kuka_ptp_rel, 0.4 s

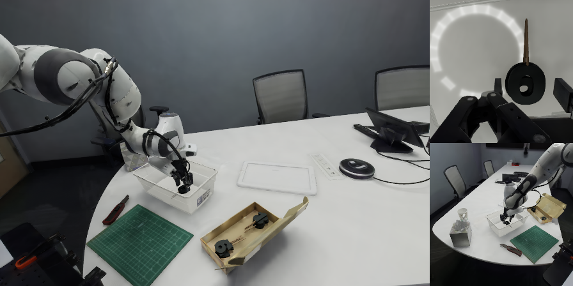R joints 1 65 4 -86 -10 151 19, 669 66 22, 0 0 -100, 17 99 0, 63. Camera 125 -531 631, 72 52 -46, 55 -83 -9

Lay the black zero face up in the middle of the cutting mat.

GRIP(63.4)
